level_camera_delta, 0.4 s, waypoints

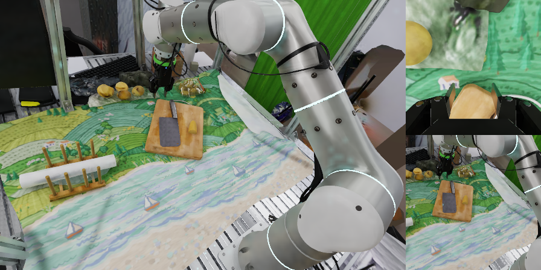R -51 694 919, -1 100 0, 86 0 51, 53. Camera 730, 17 70 70, 97 -23 0

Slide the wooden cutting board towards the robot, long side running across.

R505517494500500500501
